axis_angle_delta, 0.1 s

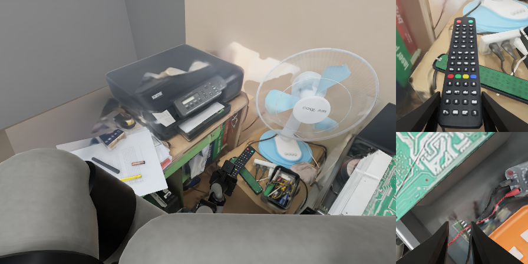R 129 -566 145, 50 4 -87, 9 -100 1, 24. L 502 -94 -116, 74 -55 -39, -59 -81 0, 43. Base. Camera 58 59 623, 68 -1 -73, 1 -100 2

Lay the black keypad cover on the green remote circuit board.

right position: -0.1 0.1 0.0; rotation: 0.60 0.21 -0.77 0.1; gripper: 2.4
left position: 0.2 -0.1 -0.6; rotation: 0.51 -0.69 -0.51 0.1; gripper: 3.7
